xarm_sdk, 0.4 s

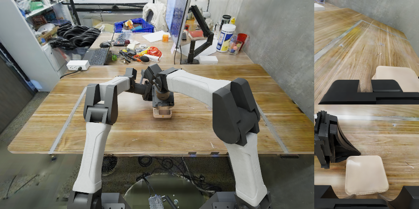R 417 5 83, 52 -4 -86, 0 -100 4, 46. L 527 35 31, 10 -93 -36, -92 -23 32, 0. Camera -74 30 620, 69 1 -72, -1 -100 -2
right.set_servo_cartesian([417.1, 4.9, 83.4, 177.2, -31.1, 1.5])
right.set_gripper_position(532)
left.set_servo_cartesian([527.1, 34.7, 31.2, 138.4, -61.1, -38.3])
left.set_gripper_position(0)

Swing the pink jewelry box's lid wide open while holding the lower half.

right.set_servo_cartesian([440.6, 4.3, 118.2, 180.3, -36.3, -2.8])
right.set_gripper_position(530)
left.set_servo_cartesian([551.5, 33.2, 37.0, 139.2, -60.3, -31.4])
